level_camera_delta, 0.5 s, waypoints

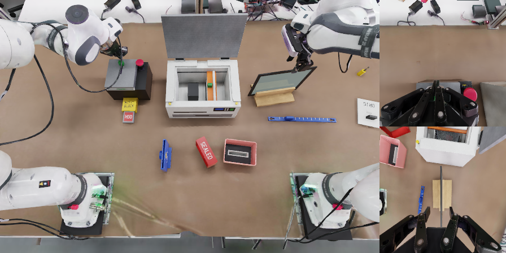R 415 694 505, 1 100 -3, -14 3 99, 55. L -358 774 628, -1 95 32, 100 2 -2, 1. Camera 938, -2 95 32, 100 2 0

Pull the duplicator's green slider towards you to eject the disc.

R500500500500500500501 L503505500501499499499
